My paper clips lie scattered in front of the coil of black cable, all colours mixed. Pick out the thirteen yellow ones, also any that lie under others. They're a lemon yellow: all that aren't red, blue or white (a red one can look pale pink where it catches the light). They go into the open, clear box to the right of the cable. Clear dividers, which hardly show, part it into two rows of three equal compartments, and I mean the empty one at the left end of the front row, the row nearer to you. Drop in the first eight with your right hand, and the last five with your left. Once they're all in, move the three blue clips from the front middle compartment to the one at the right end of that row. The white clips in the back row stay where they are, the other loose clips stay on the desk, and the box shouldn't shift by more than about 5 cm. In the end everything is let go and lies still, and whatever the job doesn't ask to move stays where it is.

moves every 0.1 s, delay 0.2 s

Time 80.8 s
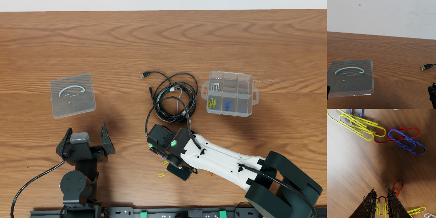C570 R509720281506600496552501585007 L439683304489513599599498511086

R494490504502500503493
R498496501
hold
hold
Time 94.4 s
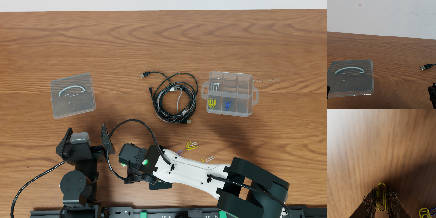C570 R490724274501600499491501600007 L439683304489513599599498511086

R494470503501500503493
R493473503502500504493
R492477504502500505493
R490478505502500506493
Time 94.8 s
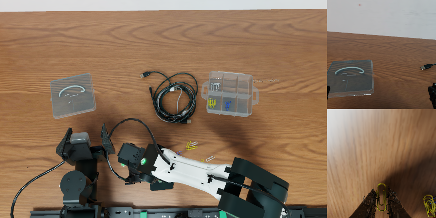C570 R492722273506600497491503600007 L439683304489513599599498511086

R489478505503500507493
R488478506503500507493
R489478506503500507493
R488478506503500507493
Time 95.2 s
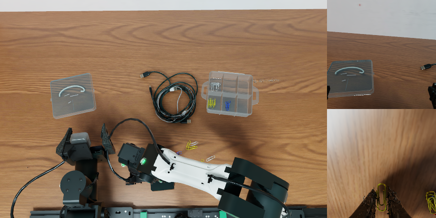C570 R493722273508600497491504600007 L439683304489513599599498511086

R488478506503500507493
R490480505502500506493
R493486503502500504493
R498495502
hold
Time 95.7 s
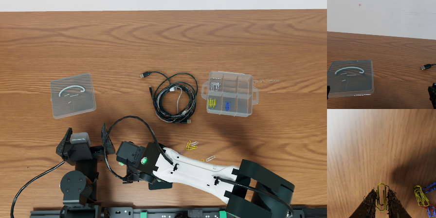C570 R490717274502600499491501600007 L439683304489513599599498511086

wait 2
R503498504500508500493
R506495507500516500493
R511491514500523500493
R514488522500527500493
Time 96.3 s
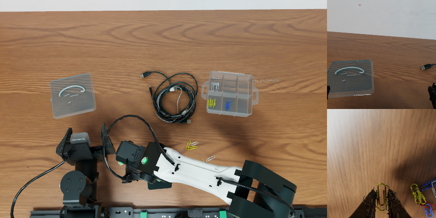C570 R490716274502600499493501600007 L439683304489513599599498511086

R519486530500528500493
R520486533500528501493
R522487534501528501493
R523488534501527501493
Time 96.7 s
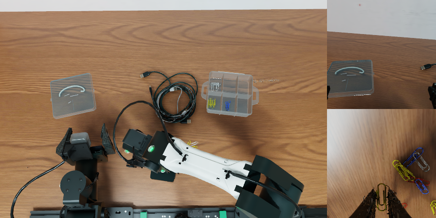C570 R494713279503600498515501599007 L439683304489513599599498511086

R523489534501527501493
R524490535500527501493
R524491536500527501493
R524492536501526501493
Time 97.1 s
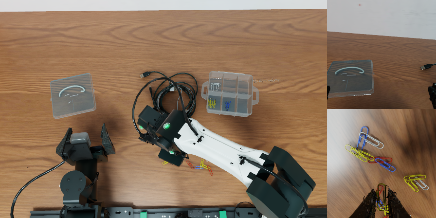C570 R503709291503600498545501589007 L439683304489513599599498511086

R524494535500526501493
R525496534500526500493
R525499534499526500493
R526503534498526499493
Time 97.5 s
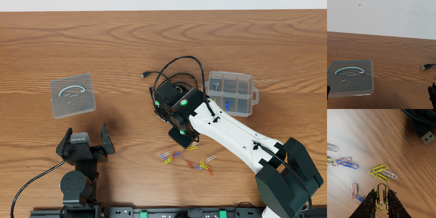C570 R511706303501600499568500573007 L439683304489513599599498511086

R527508533497527498493
R527511533497527498493
R527512532497527498493
R527512533497527499493
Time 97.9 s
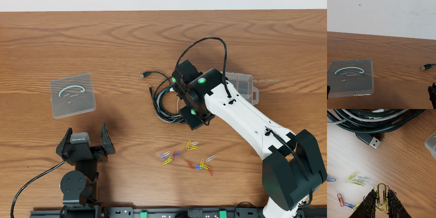C570 R520703315500600500585500552007 L439683304489513599599498511086

R527514532496527499493
R526516531496527499493
R523519526496527499493
R520520522496527499493
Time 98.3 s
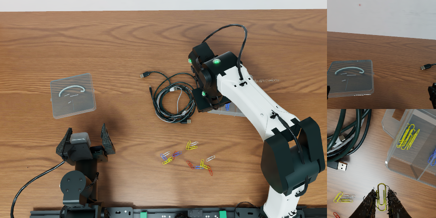C570 R527703325500600500595500531007 L439683304489513599599498511086

R513518513496520499493
R510520508497520499493
R509523506497522499493
R508521504496518499493
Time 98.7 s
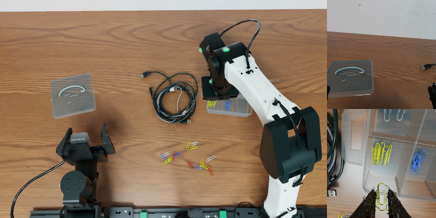C570 R534706332500600499600500504007 L439683304489513599599498511086

R507526502496512499493
R505526501496507499493
R505527500496504499493
R506528496495503499493
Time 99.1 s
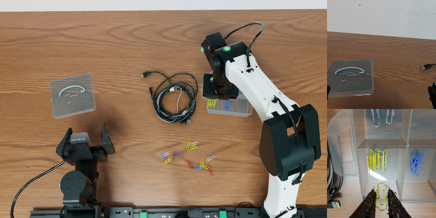C570 R534707334500600500600500490007 L439683304489513599599498511086

R506529495495503499493
R506530494495503499493
R506530495495502499493
R507529493494502499493
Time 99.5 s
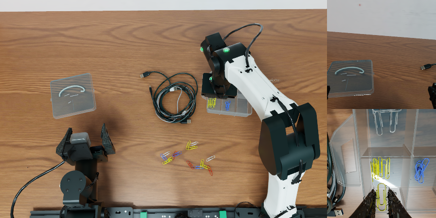C570 R534709336499600502599501489007 L439683304489513599599498511086

R507527492493502498493
R507525492493502498514
R507524492494502498505
R507522492494502499500
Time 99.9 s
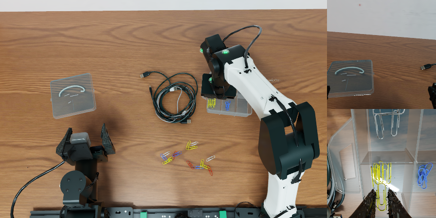C570 R534711336499600503599501488008 L439683304489513599599498511086

R507522492494502499500
R506518493495502499500
R503511496497501499500
R501504499
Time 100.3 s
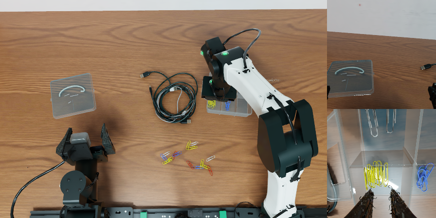C570 R535715335500600500599500487012 L439683304489513599599498511086

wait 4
R498494505502500501500
R497488510505500502500
R497478510505500502500
R498469510504500502500
R497461511505500502500
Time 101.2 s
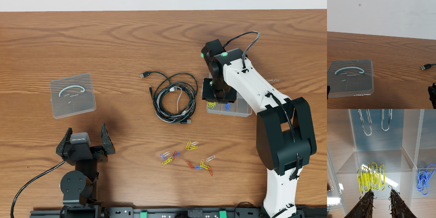C570 R535717334500600498599499487012 L439683304489513599599498511086

R496458511506499502500
R494464499505499502500
R492469488505500502500
R489474474505500502500
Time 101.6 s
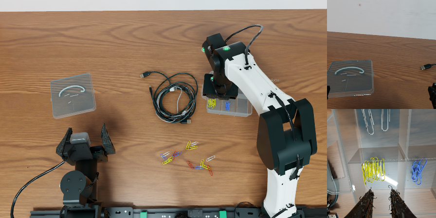C570 R535712335500600497599499486012 L439683304489513599599498511086

R487480462504500501500
R484485460503499501500
R484490461503499501506
R486493460504500501506
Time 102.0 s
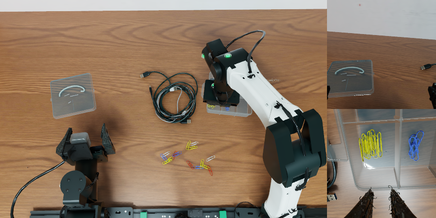C570 R534708327500600497599499485012 L439683304489513599599498511086

R486494460504500501500
R486496460503501501500
R487498461503501501500
R488500462503501501500
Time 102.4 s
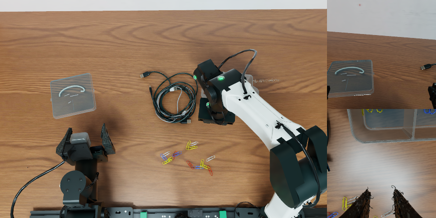C570 R531709315501600497599499486017 L439683304489513599599498511086

R488503462503501501500
R488504464503501501500
R489504467
R492500478502501502500
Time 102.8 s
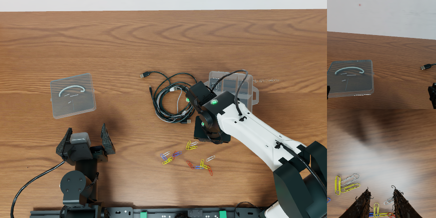C570 R528713300501600497599498486017 L439683304489513599599498511086

R493500483503501502500
R493500485503501502500
R493501484
R493500487
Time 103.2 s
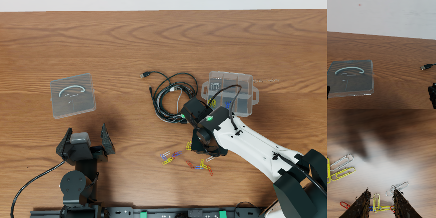C570 R526717293501600497599498485017 L439683304489513599599498511086

R494498489503500502500
R495496493503499502500
R495496494503499502500
R495497494503499502500
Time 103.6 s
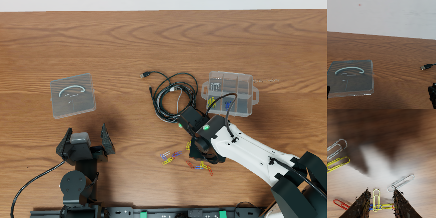C570 R525719289502600496599497484017 L439683304489513599599498511086

R495498492
R495498492
R495496495
R495494497
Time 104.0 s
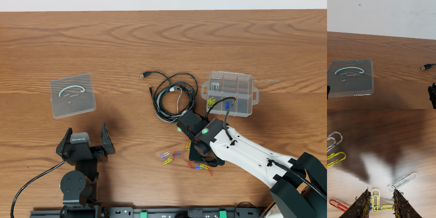C570 R525721287502600496599497483017 L439683304489513599599498511086

R495493498502499502500
R495493498502498502500
R495492499502498502500
R496492499502498502500
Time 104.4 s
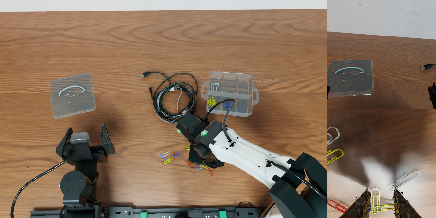C570 R525722286502600496598497483017 L439683304489513599599498511086

R496493499502498502500
R498495500
R500498499
hold
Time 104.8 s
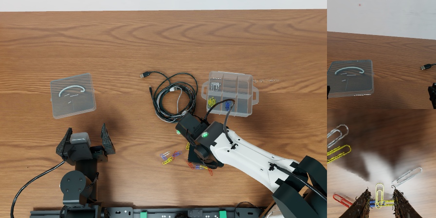C570 R524720286501600498599499484017 L439683304489513599599498511086

hold
R500504499500500500493
R500507498500500500493
R500509497
R500510499
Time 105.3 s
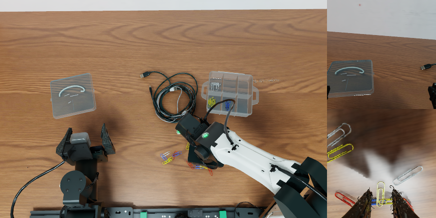C570 R523720286500600498599500484014 L439683304489513599599498511086

R501511499
R502510499
R502511498
R502513499
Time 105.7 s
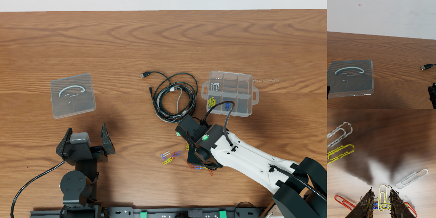C570 R523722286499600500599501485011 L439683304489513599599498511086

R502512498498501498500
R503511497498501497500
R503509497498501497500
R503508498498501498500
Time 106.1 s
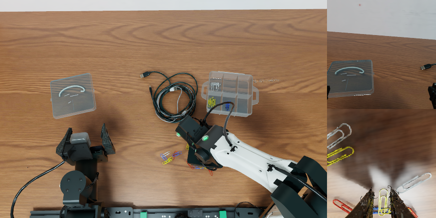C570 R523723286498600500599502485011 L439683304489513599599498511086

R503508498498501498500
R503508498498501498500
R503507499
R502504500
